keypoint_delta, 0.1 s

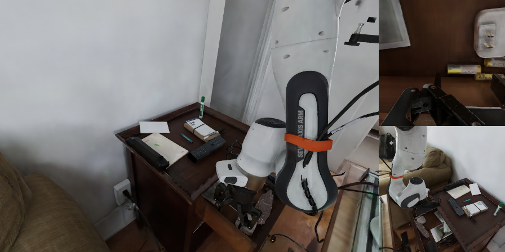R 164 541 322, -13 99 -12, 71 1 -70, 69. Camera 732, 4 53 84, 100 -8 0

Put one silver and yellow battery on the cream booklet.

R501497500500501498500499498
